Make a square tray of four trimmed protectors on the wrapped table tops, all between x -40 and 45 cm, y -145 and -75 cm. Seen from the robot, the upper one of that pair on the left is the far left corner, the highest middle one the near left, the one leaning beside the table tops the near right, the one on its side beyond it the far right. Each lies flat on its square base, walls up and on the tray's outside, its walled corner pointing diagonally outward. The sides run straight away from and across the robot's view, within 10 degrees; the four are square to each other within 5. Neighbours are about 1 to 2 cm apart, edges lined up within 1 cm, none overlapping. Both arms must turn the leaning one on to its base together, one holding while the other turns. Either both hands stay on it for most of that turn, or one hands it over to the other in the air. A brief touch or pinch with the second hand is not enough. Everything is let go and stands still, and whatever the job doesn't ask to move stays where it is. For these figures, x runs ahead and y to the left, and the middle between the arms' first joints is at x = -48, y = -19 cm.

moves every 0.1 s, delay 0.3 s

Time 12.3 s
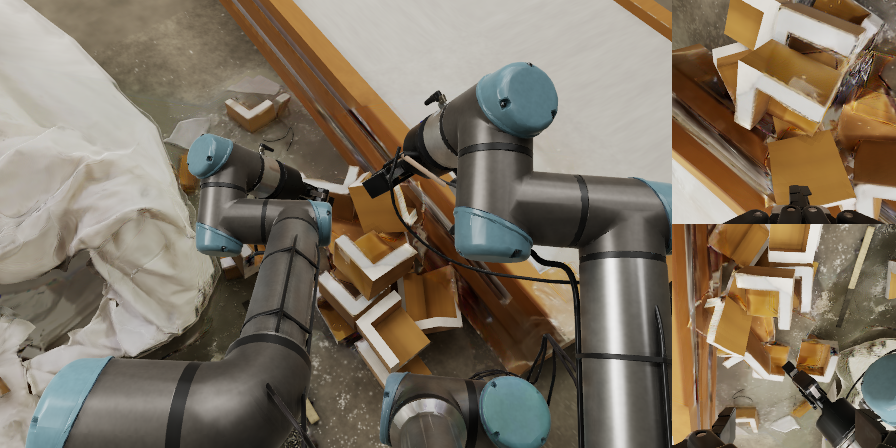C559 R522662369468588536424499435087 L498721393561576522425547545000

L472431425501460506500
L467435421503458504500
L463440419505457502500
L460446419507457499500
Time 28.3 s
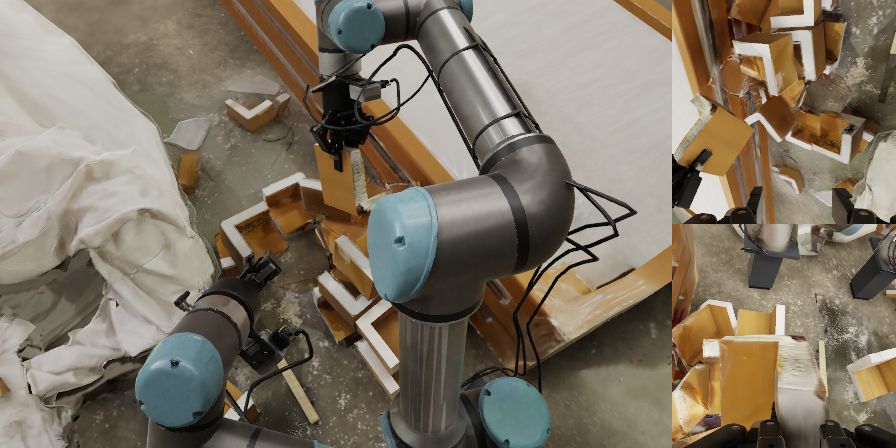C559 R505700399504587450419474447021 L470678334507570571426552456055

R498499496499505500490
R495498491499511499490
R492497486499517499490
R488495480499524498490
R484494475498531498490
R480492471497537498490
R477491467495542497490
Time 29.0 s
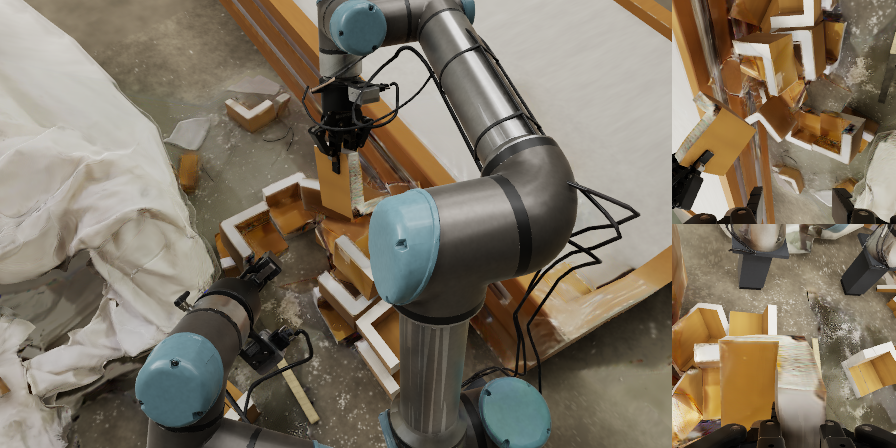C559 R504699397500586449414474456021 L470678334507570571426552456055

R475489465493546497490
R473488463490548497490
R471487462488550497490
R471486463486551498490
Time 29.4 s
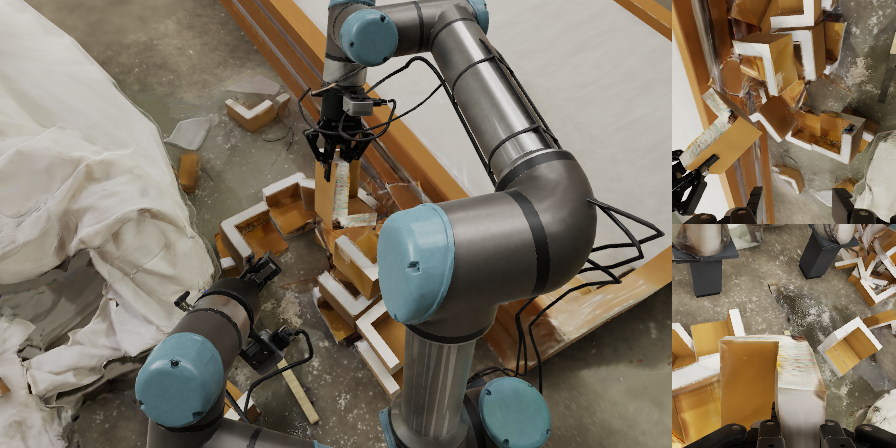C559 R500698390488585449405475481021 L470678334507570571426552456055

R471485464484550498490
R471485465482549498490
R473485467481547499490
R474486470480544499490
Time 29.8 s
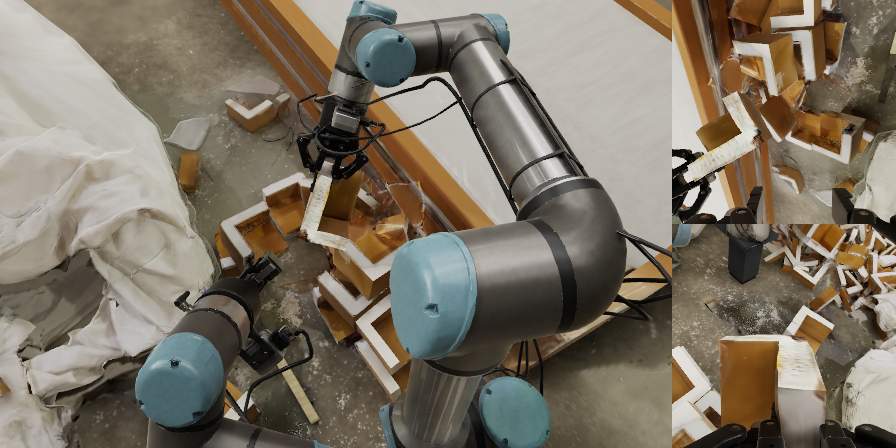C559 R492694380466581451407478528021 L470678334507570571426552456055

R477487473480540500490
R480488477481535500490
R483489481483529501490
R487491485486523501490
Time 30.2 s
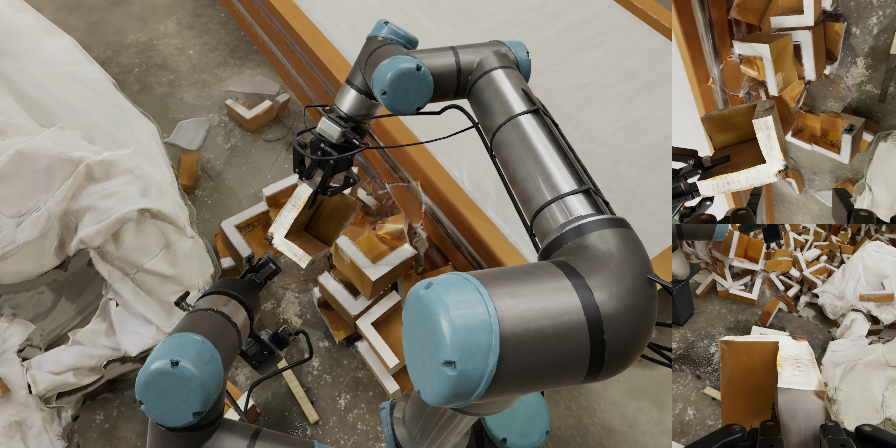C559 R486691373451575455422485560021 L470678334507570571426552456055

R491493490490517501490
R494496494494511500490
R497498497497506500490
R499499499498503500490
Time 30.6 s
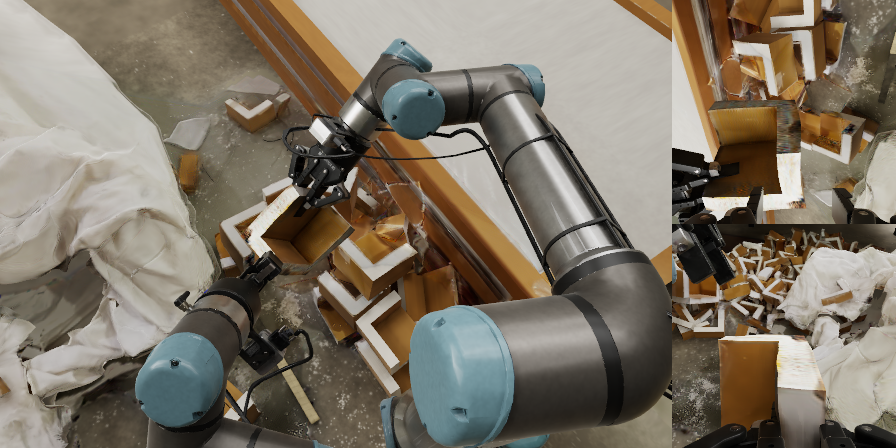C559 R482688368439568459440495580021 L470678334507570571426552456055

hold
hold
hold
hold
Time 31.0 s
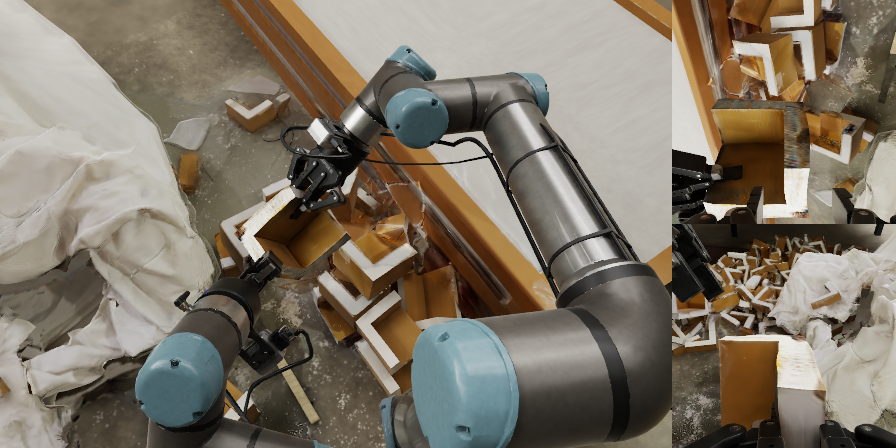C559 R480688367437566460446498584021 L470678334507570571426552456055

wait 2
L500504504
L500509508499499500500
L500513512
L500513512
L500514513
L500515514498499500500
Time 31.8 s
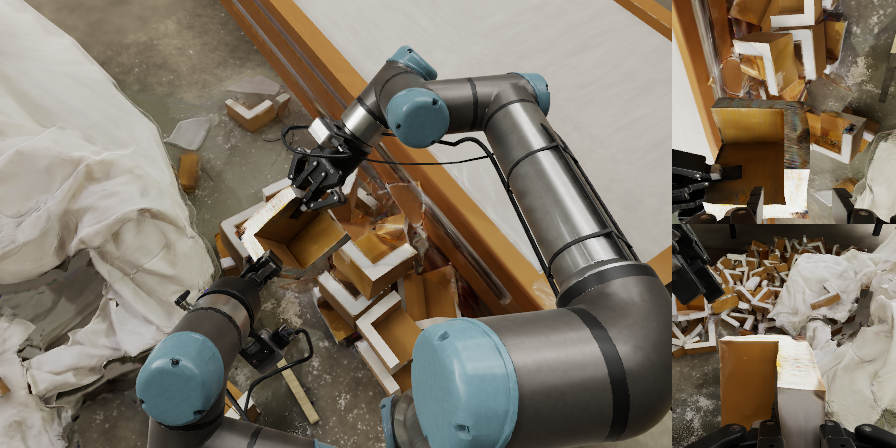C559 R481688367436566460446499584021 L470679334507570571427552456055

L500516515
L501517516
L501517517
L501517518
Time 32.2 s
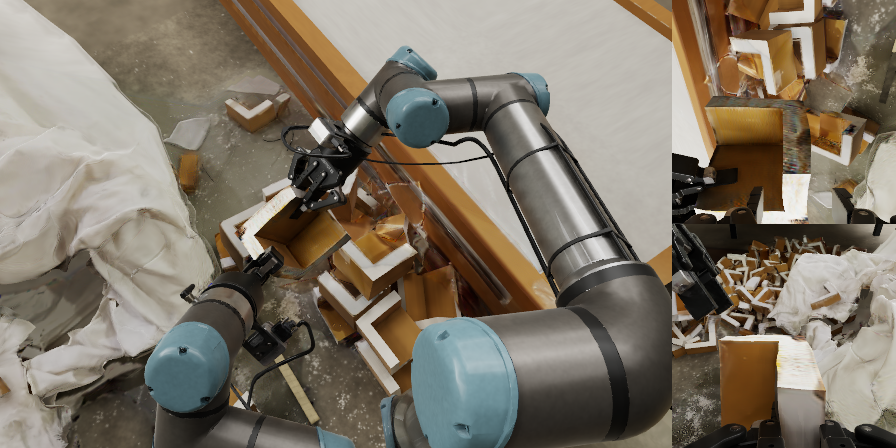C559 R481688367436566460446499584021 L470682337506571571427551455055

L501518518
L501518518
L501518517
L502517516
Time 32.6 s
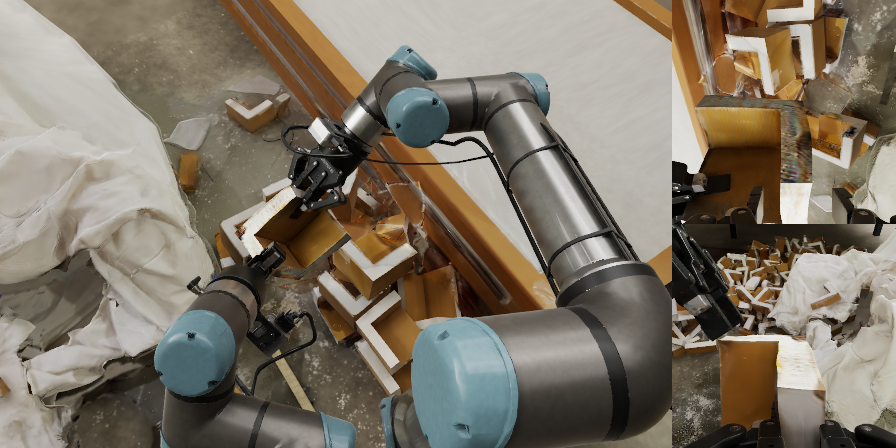C559 R481688367436566460446499584021 L470686341506571570427551454055

L501515514
L501514512
L501510508500500500460
L501507505500500500460
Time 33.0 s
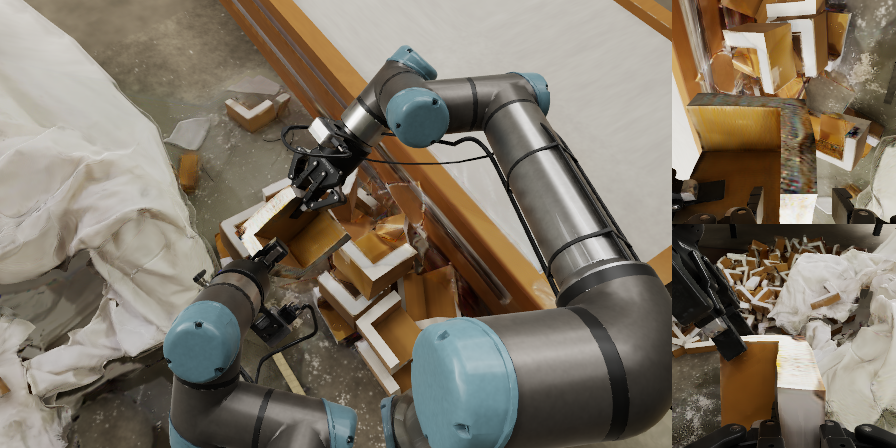C559 R481688367436566460446499584021 L471690346506571570427551454055

L500504503500500500460
L500503501
L500502501500500500460
L500501500500500500473
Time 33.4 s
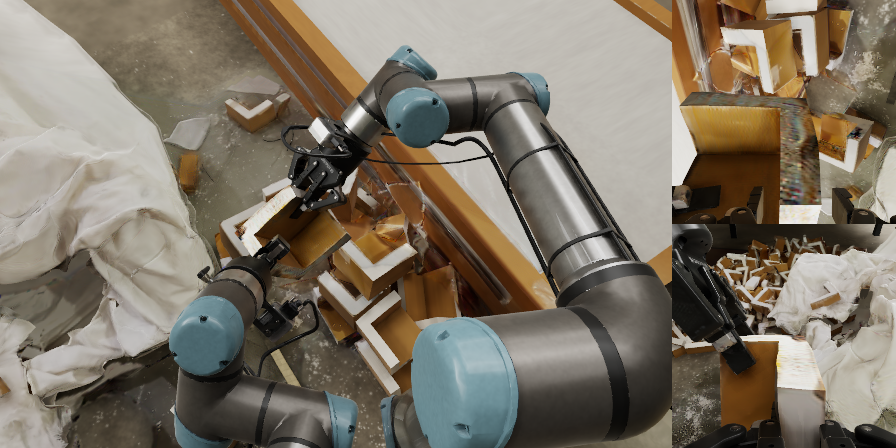C559 R481688367436566460446499584021 L471692348506571570427551454048

L500501500500500500478
L500501500500500500478
L500500500500500500478
hold
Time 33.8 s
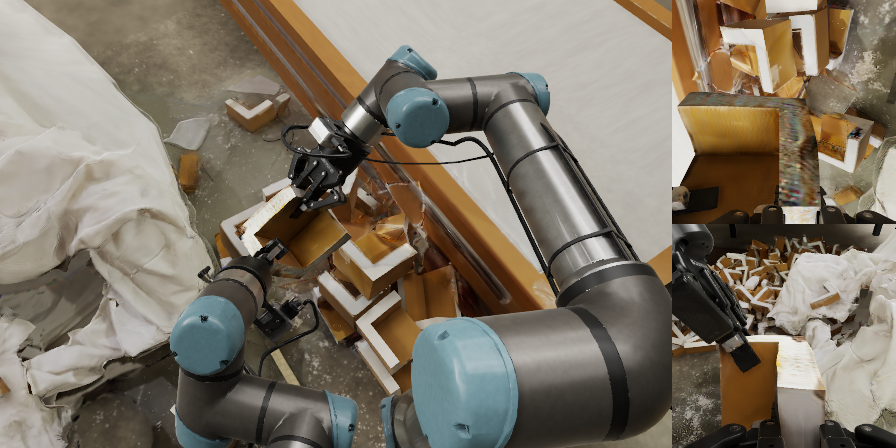C559 R481688367436566460446499584021 L471693348506571570427551454021

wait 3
R499501498498498497490 L501500498497498497490
R498502497495496494490 L502501496495496495490
R496504495491492489490 L504501492491492490490
R495506493488489485490 L506502489488489486490
R494508491485487482490 L507501486485487482490
R494509490484485481490 L508501485484485480490
R494509489483485480490 L508500484483484479490
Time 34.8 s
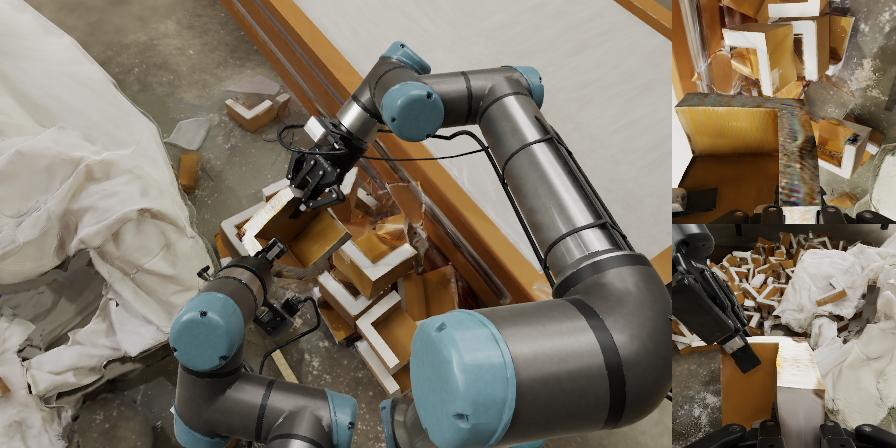C559 R480688367441568456444504583021 L471693347507573568431552450021

R494510489482484479490 L508500484483484479490
R494510488482484479490 L508499484483484479490
R495511487482484478490 L508499485482484479490
R495512487482484478490 L509498485482484479490
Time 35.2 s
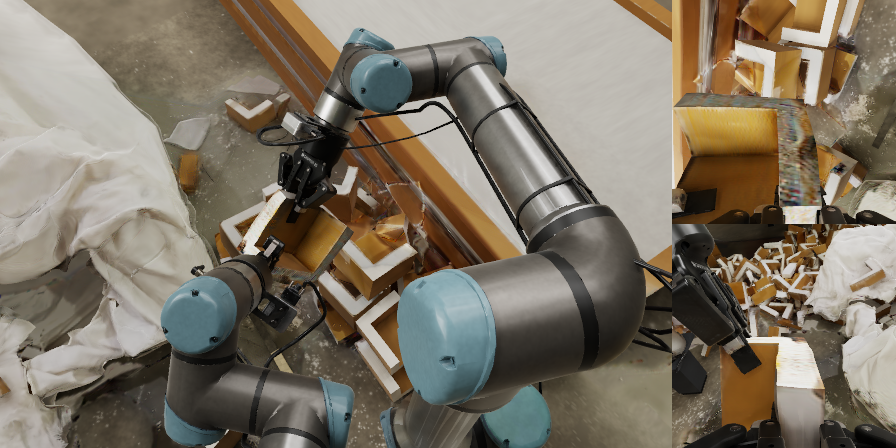C559 R479690365457569442437523574021 L473694344511580559446554436021

R496512487482484479490 L509498486483484479490
R497509489486487483490 L507498489487488484490
R498508490487488485490 L506498490488488485490
R498508490488489486490 L506498491489489486490
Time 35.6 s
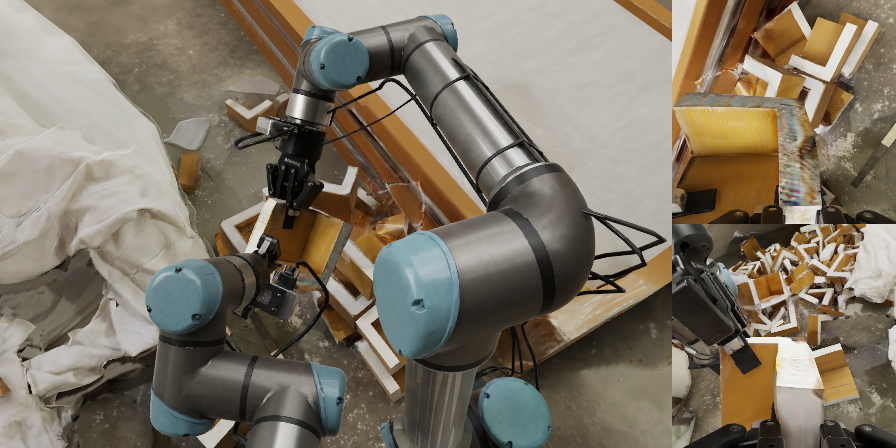C559 R477693362480564426434547559021 L475695340520586547467551421021

R498508490489490486490 L505498492489490486490
R499508490489490487490 L505498492489490487490
R499507491490491488490 L504498493490491488490
R499506491491492489490 L504498494491492489490
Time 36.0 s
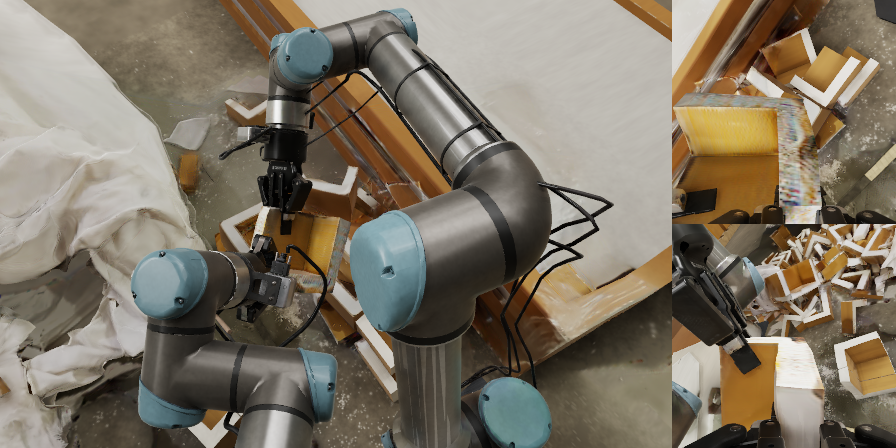C559 R477695360494559419435559548021 L476695338526587541480547414021

R500506492491492490490 L504498494492492490490
R500505493493494491490 L503498495494494492490
R500504493493494492490 L503498496494494493490
R500504494494495493490 L502498496495495493490
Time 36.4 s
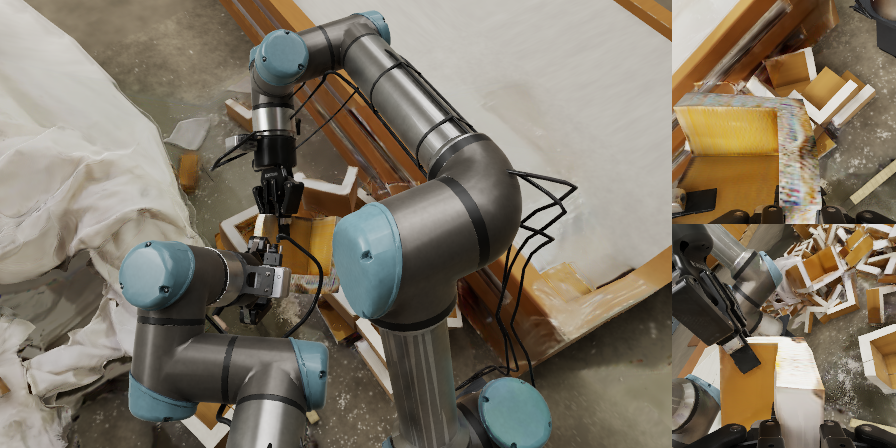C559 R476697358506552415439569538021 L478694336532588536491541409021

R500503494494495493490 L502498497495495494490
R500503494495496494490 L502498497495496494490
R500503495495496494490 L501498497496496495490
R500503495495496495490 L501498498496496495490
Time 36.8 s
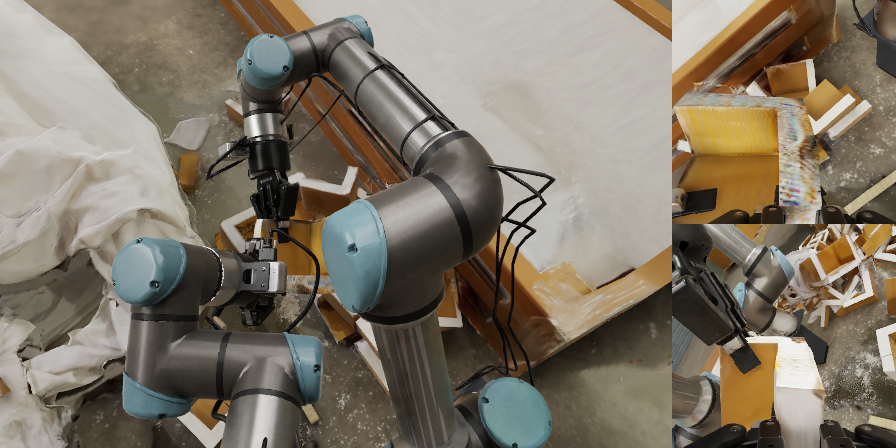C559 R476698356514547413442575531021 L478694335536587533498536407021

R500502495496496495490 L501498498496496496490
R500502496496497495490 L501498498497496496490
R500502496496497496490 L501498498497497496490
R500502496496497496490 L501498498497497496490
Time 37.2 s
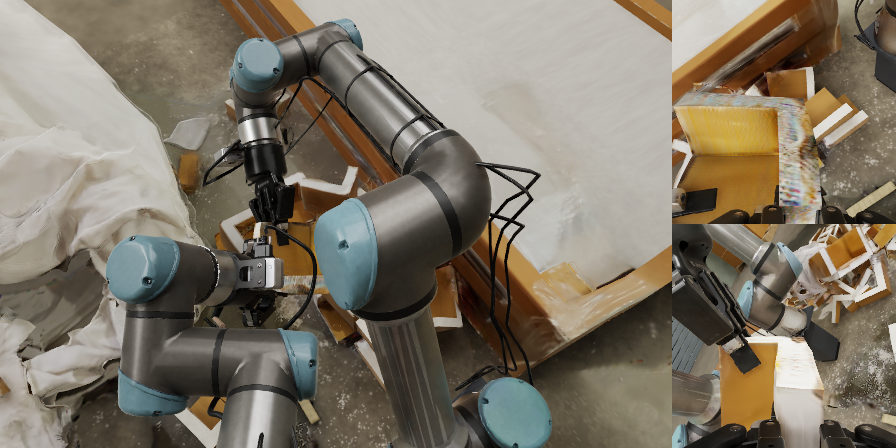C559 R476698355519543411444579526021 L479694334539587531503533405021

R500502496496497496490 L501498498497497496490
R501502496496497496490 L501498498497497496490
R501502496496497496490 L501498498497497496490
R501502496496497496490 L501498498497497496490
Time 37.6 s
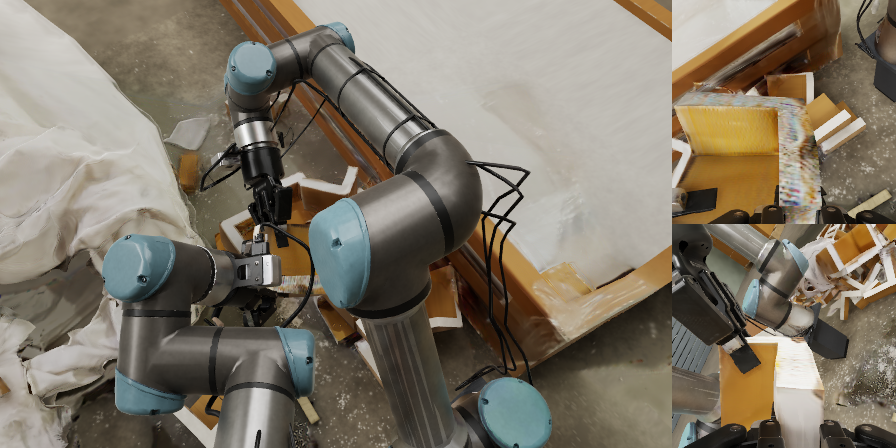C559 R476699354522539411446581522021 L479694333541586530507530405021

R501502496496497496490 L501498498497497496490
R500502497497497497490 L501499499498498497490
R500501497498498497490
hold
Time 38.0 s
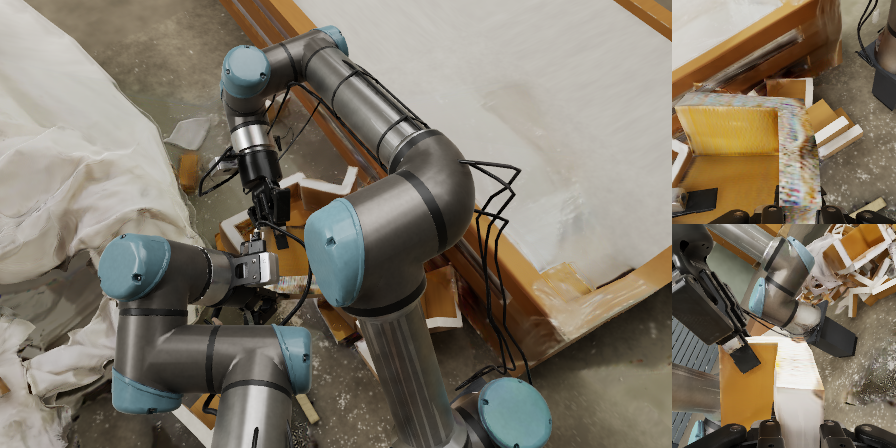C559 R476700354526536410449584519021 L480694333544585529510527404021

hold
hold
hold
R500499499499500500514
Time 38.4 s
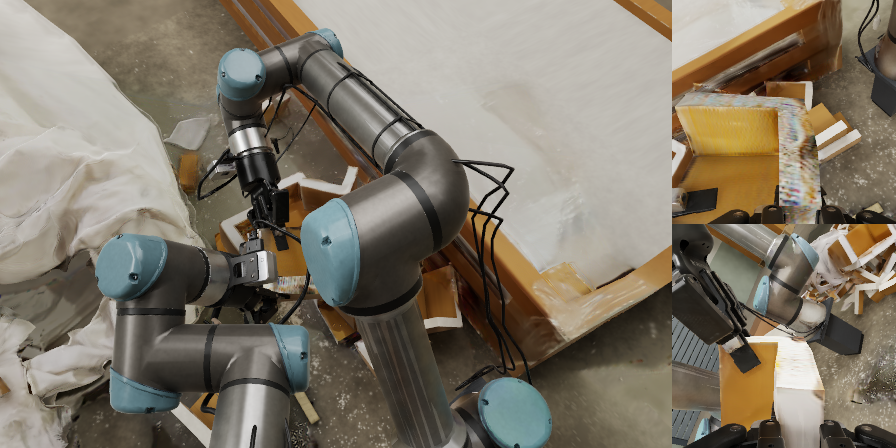C559 R476700353528534410450585517021 L480694332545585528512525404021

hold
R500499499499500500505
R500499499499500500505
hold
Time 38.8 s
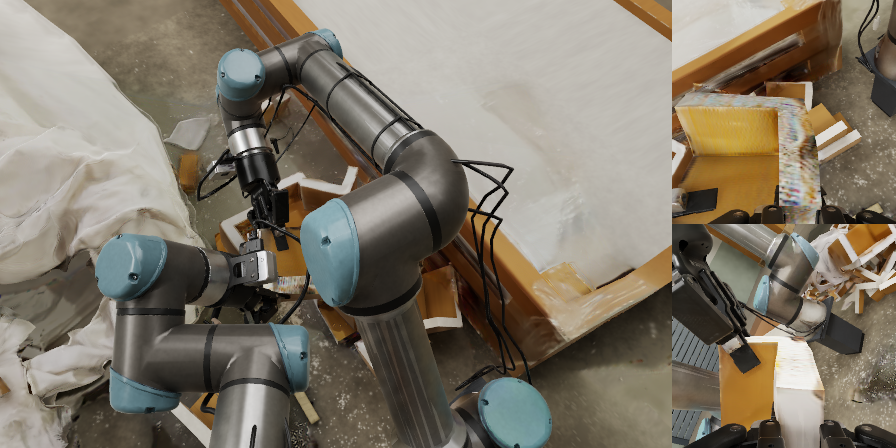C559 R476700353528534410450585517021 L480694332545585528512525404021

R500500500500500500494
R500500500500500500509
R500500500500500500511
R500500500500500500525
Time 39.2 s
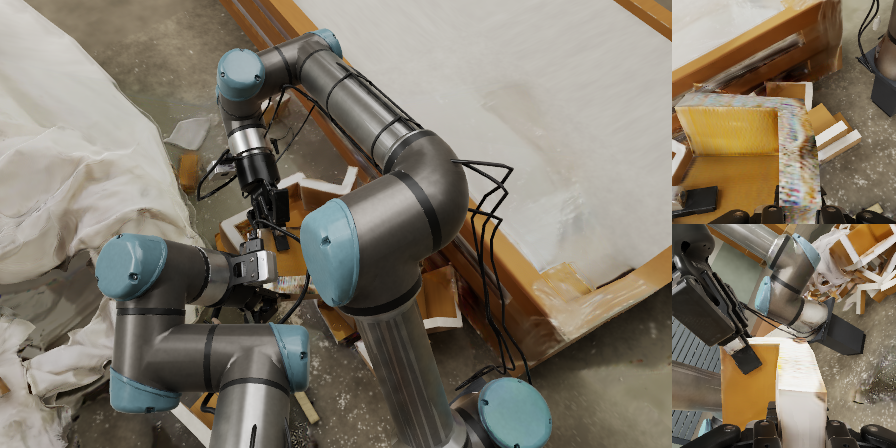C559 R476700353528533410450585516026 L480694333545585528512525404021

R500500500500500500523
R498498506500500500525
R497496511500500500523
R495495516500500500512
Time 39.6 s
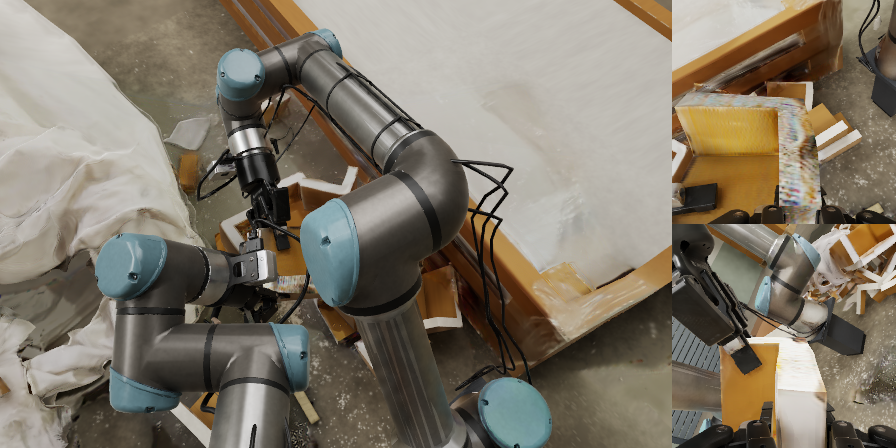C559 R476700353528533410450585516036 L480694333545585528512525404021

R495494519500500500509
R496495517
R496495517
R496495516
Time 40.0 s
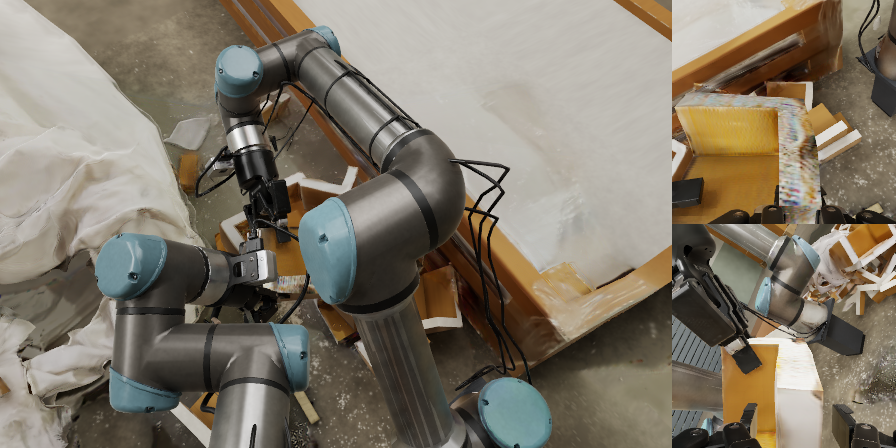C559 R476699355528533410450585516060 L480694333545585528512525404021

R496495515
R497495515
R497495514
R497495513
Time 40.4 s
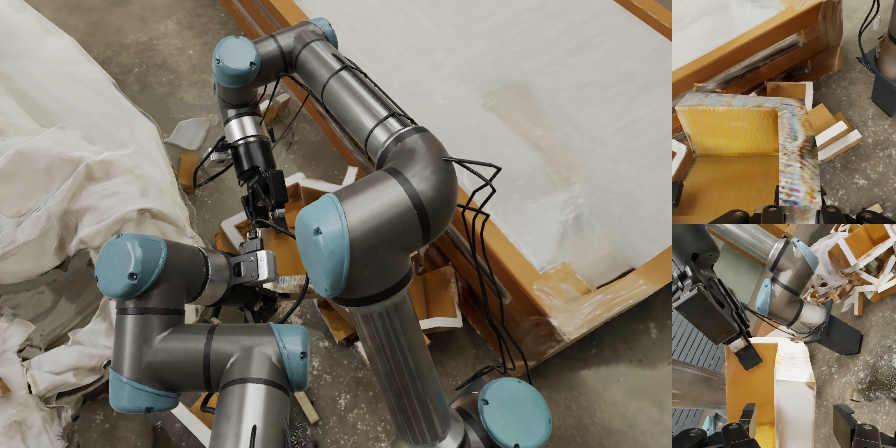C559 R474698359528533410450585516060 L480694333545585528512525404021

R498496512
R498496510
R498497509
R498497509
